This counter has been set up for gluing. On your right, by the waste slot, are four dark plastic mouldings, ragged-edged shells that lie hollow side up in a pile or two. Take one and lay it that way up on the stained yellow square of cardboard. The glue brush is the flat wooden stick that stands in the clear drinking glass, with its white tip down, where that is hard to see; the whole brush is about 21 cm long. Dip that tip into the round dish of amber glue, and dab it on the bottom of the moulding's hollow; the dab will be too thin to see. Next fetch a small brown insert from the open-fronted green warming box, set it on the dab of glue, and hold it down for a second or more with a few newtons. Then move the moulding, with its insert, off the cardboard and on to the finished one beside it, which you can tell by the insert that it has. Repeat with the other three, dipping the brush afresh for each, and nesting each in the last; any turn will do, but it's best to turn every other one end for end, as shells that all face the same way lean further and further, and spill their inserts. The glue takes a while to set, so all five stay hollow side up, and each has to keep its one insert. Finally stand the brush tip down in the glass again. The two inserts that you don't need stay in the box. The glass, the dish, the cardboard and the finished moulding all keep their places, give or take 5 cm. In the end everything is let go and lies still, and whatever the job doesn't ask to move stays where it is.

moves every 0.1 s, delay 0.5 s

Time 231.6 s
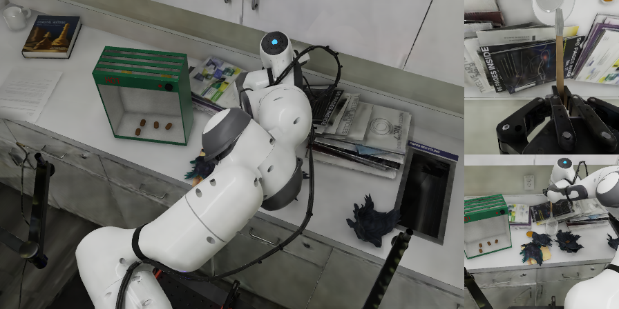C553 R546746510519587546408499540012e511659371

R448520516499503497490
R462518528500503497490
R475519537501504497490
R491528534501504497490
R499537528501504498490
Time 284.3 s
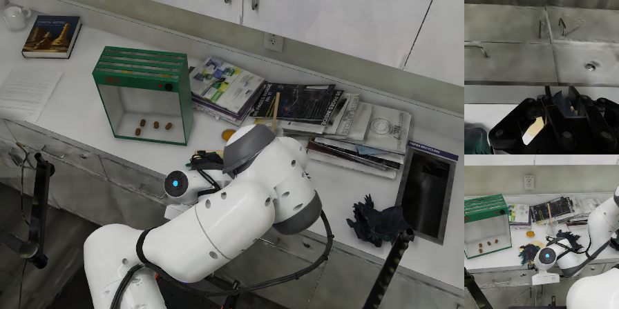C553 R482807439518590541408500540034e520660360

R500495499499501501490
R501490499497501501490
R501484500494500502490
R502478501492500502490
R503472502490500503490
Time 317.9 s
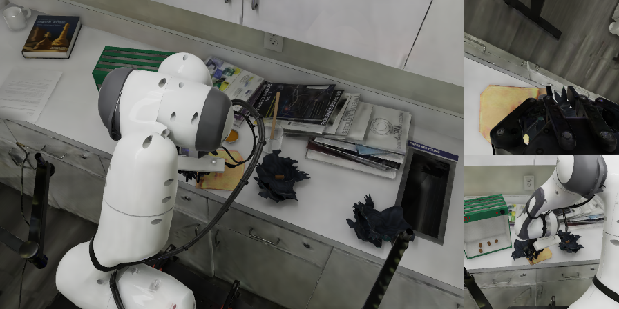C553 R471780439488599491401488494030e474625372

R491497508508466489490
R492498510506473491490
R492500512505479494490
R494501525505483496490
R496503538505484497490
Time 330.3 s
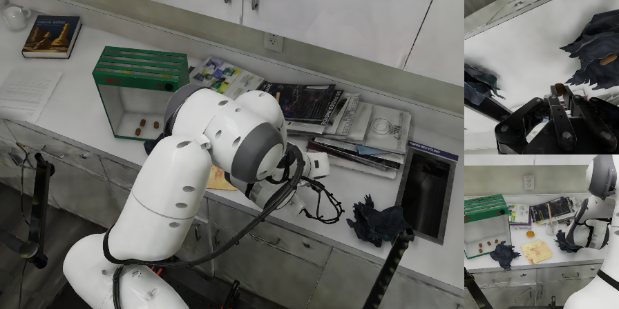C553 R566776431537587531434501575017e498636369

R515542512502503498490
R515536513503502498490
R514526514504502497490
R513518514504502497490
R511512514504502498490
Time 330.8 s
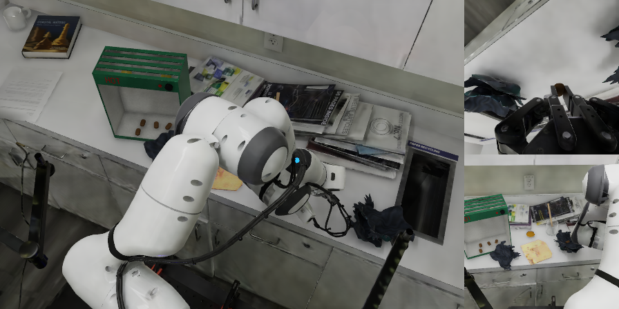C553 R578786425541588524448501585017e501645372

R510509513504502498490
R509504513504502498490
R508501512504502498490
R508500511504501498490
R507500511504501498490
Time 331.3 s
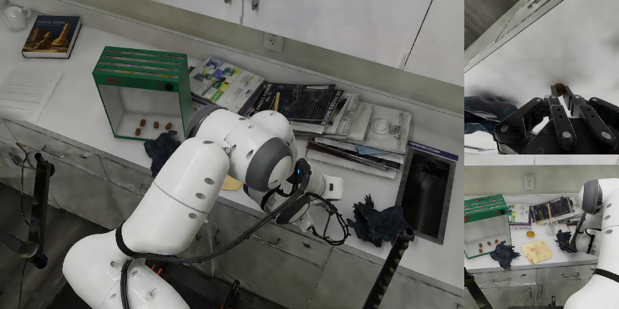C553 R580799425541588522448502586017e504656376

R507500511504501498517
R506500509503501498517
R504500507502501499517
R502500504501500500510
R500498502
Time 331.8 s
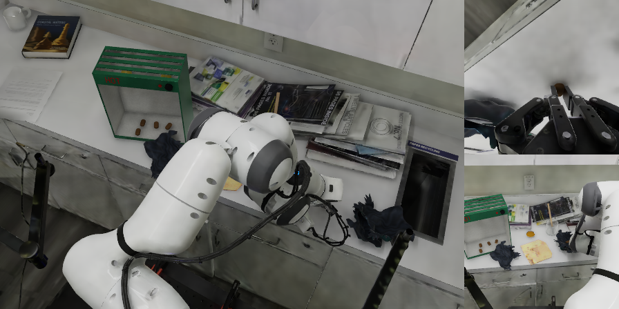C553 R580801426541588523449502586017e505659377

R500497499
R499497498
R499498497
R499498498
R498498498
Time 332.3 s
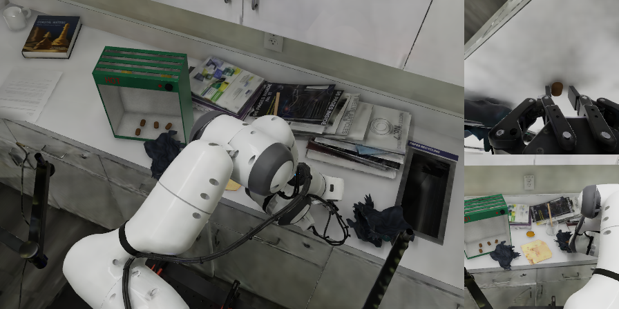C553 R582801429543587525450500587034e506661377

R498498498
R498498498
R498498498
R498498498
R498498498
R498498498
R498498499
R499498499
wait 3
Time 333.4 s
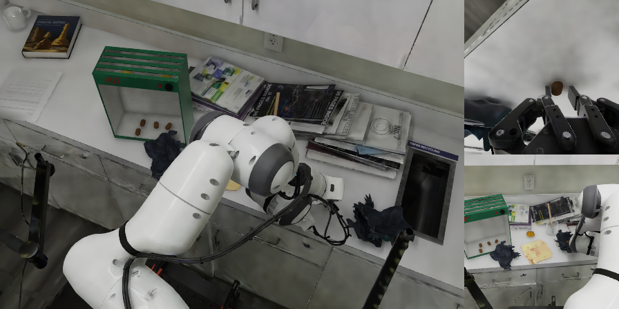C553 R582801429543587525450500586034e506661377

hold
hold
R498492500
R497483499
R495469498
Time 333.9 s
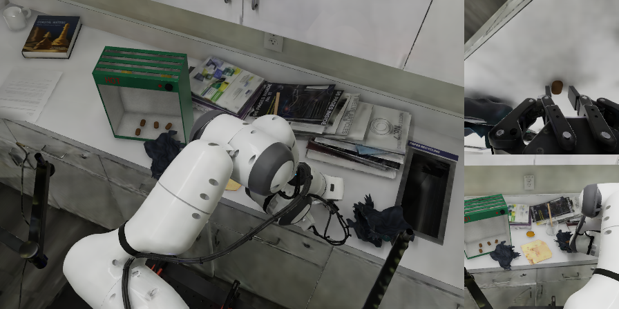C553 R582800428543587525450500586034e505660376

R493458497
R491449496
R490444495
R482451496496495500500
R475460498494492500500
R460476502492484498500
R449487506490479497500
R437494510489473496505
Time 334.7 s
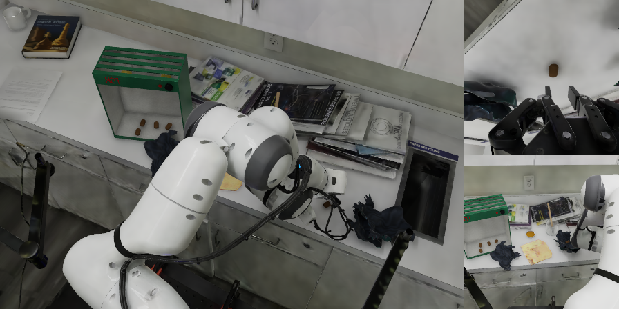C553 R582789429544586527450498587034e503651374

R430496513488469495505
R426495516488466494506
R426493517488464493500
R427491518488464492500
R428490518489464492500
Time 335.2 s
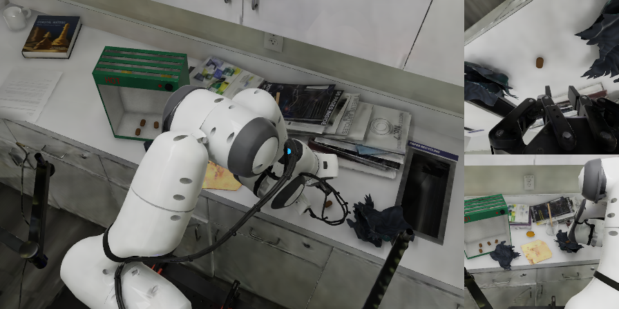C553 R570777431540587528438504578034e495638372

R428490519489464492505
R429491519488463493505
R430492519488463493506
R431492520488464493500
R431492520488464493500
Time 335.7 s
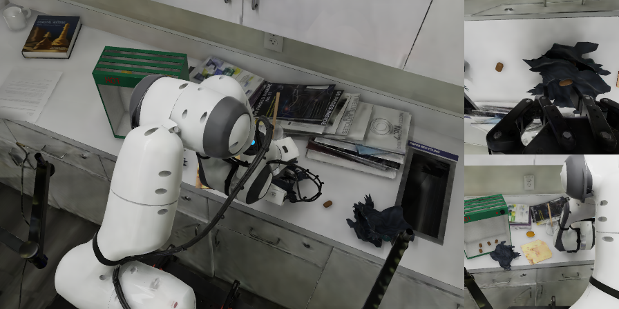C553 R539778439531590530411516544040e482632376

R431492521488464492500
R431492522488464492500
R431492524488464493500
R432492526488464493506
R434492529489464493506
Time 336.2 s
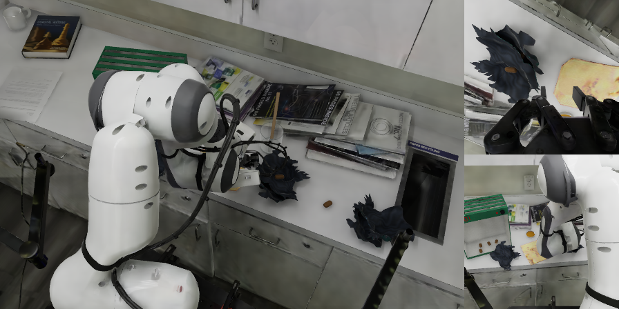C553 R509777446523593530403525497047e467628377

R442495530490466494507
R448500530491468494500
R466511528494477495500e486516514
R480522527497486496500e486525521
R493529524499492498500
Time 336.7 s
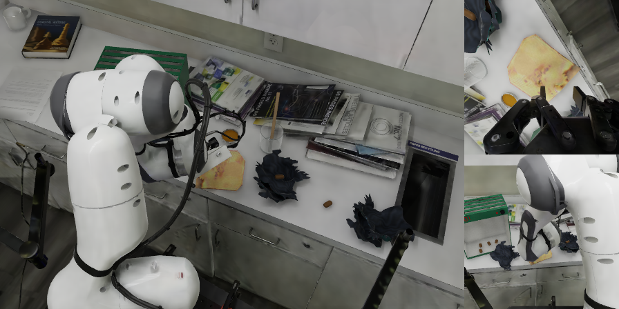C553 R479776452516596523417526450051e454625376

R500532522499496498500
R502525520
R502517520
R501510519
R501506518
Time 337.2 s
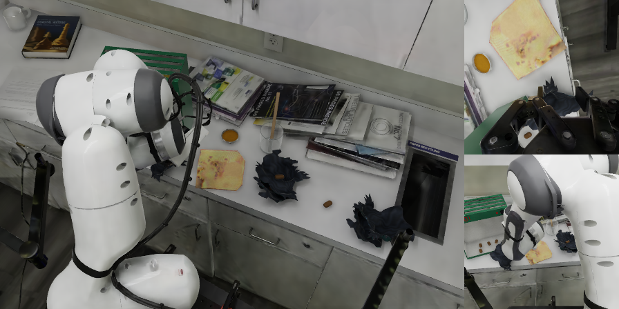C553 R461777457514597519438523425056e449626376

R501505517
R501505516
R500505514
R500505509
R499504505
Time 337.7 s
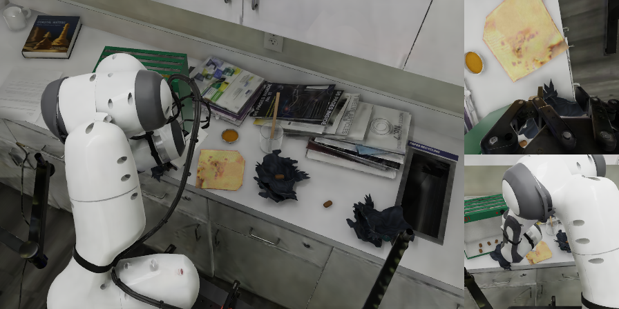C553 R461783458515597517439523424056e448631381

R499502502
hold
R499498500
R499497499
R500498499
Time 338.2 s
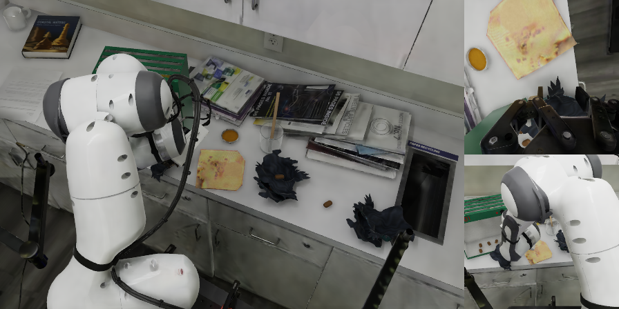C553 R462784462515597518440524424056e448633382

R500498498
R500498498
R501498498
R501498498
R501498498
